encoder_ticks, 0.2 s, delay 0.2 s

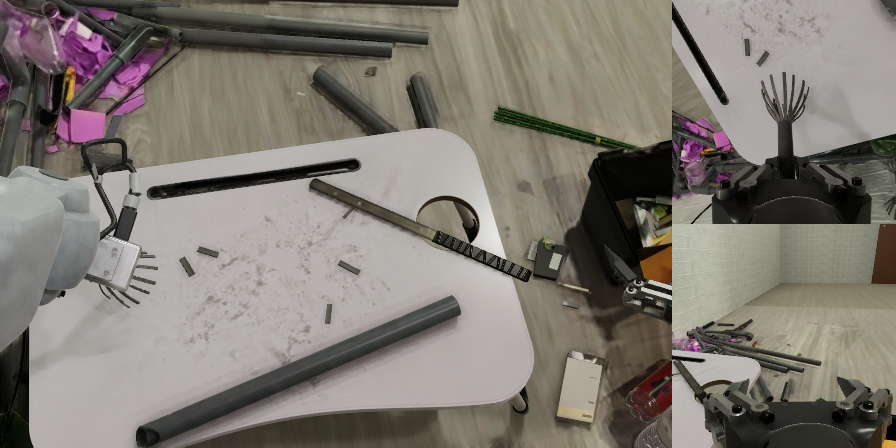R joints -67 81 59 107 0 -25 -43, 540 -347 129, 93 24 -26, 25 -97 1, 97. L joints 109 83 -30 -94 -56 6 15, 607 290 146, 43 16 -89, -84 43 -33, 17. Camera 138 68 981, 48 -8 -87, -16 -99 0
1284,2964,2718,3263,2052,1762,1556,97,3289,2988,1706,984,1410,2111,2218,17

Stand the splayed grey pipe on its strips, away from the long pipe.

1284,2964,2718,3263,2052,1762,1556,97,3396,3087,1712,1029,1635,2286,2228,1
